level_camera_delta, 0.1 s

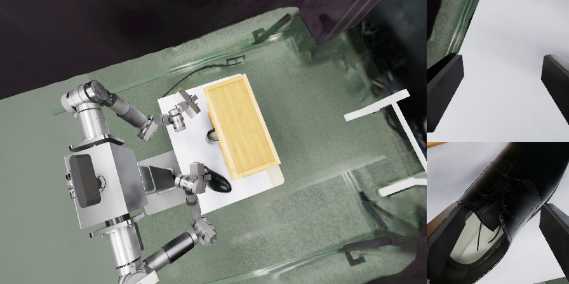R -33 1206 9, 35 94 6, 7 4 -100, 48. L -108 1195 456, 22 83 51, 63 27 -73, 48. Camera 1358, 1 99 17, 100 -1 0

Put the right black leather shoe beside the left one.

R493501513500507499499 L500500500500500500501
